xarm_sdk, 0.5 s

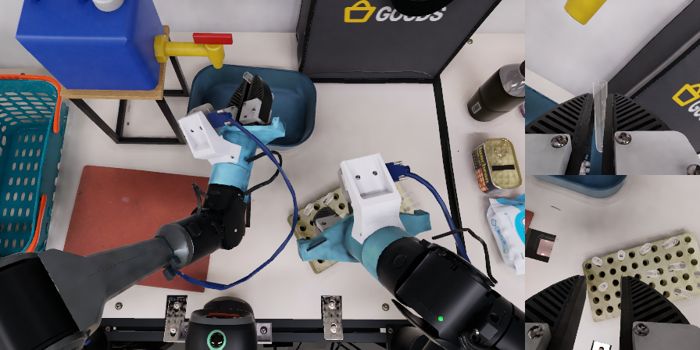R 207 -139 322, 44 15 -88, 25 -97 -4, 29. L 421 -7 307, 98 -20 -7, -11 -74 66, 9. Camera 112 -23 849, 28 0 -96, 0 -100 0
right.set_servo_cartesian([207.5, -138.8, 322.3, -177.2, -27.6, 12.9])
right.set_gripper_position(252)
left.set_servo_cartesian([421.2, -7.4, 307.2, 95.8, -48.5, 74.2])
left.set_gripper_position(80)

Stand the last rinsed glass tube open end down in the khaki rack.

right.set_servo_cartesian([218.3, -119.4, 371.0, -172.7, -34.4, 22.7])
right.set_gripper_position(265)
left.set_servo_cartesian([421.1, -24.4, 317.6, 101.7, 18.8, 80.3])
left.set_gripper_position(0)
